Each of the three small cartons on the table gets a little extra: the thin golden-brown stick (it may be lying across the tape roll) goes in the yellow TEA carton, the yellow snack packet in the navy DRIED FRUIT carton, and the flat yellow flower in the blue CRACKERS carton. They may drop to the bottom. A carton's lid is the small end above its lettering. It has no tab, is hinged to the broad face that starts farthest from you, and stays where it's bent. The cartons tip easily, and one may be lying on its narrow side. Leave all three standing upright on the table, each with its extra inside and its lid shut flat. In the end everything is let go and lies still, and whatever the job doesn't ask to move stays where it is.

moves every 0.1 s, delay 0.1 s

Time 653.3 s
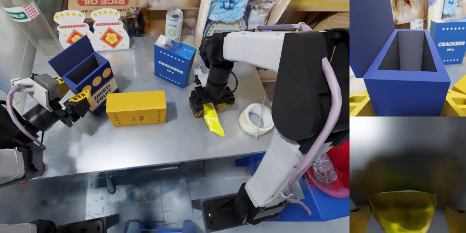C565 R540638319506598480596500527073 L447605319554509583584500445050

R500503503501502500495
R500502503501502501495
R500502502501501501495
R499502501500501501495
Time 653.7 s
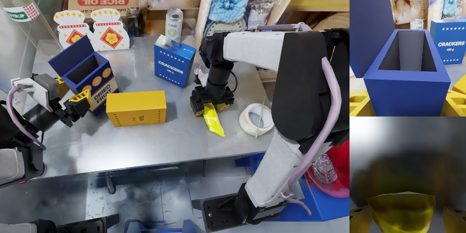C565 R540638319505598480597500526066 L447605319554509583584500445050

R498502500500500501495
R498502500500500501495
R498502500500500501495
R498502500500500500495
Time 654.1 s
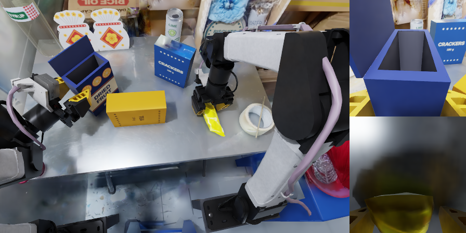C565 R540638319505598481597500526059 L447605319554509583584500445050

R498502499500500500495
R499502499500500500495
R499502499499500500495
R499502499499500500495
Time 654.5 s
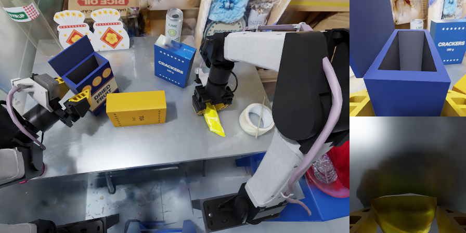C565 R540638320505598481597500526054 L447605319554509583584500445050

R499502499499500500495
R499502499499500500495
R499502499499500500508
R499502499
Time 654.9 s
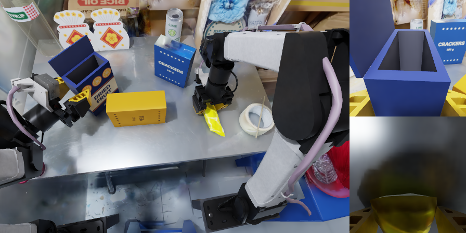C565 R540638320505598481597500526053 L447605319554509583584500445049

R499502499
R499502499
R499502499
R499502499
R499502499
R499502499
R499494499
R499486499
R498473501
R497462505
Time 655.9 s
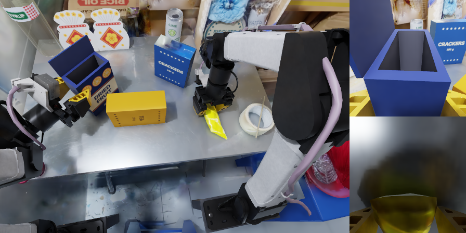C565 R540637317506597476597500525053 L447605319554509583584500445049

R491452512513498506500
R486446513521496511500
R479440511526494515500
R475442504525492516500
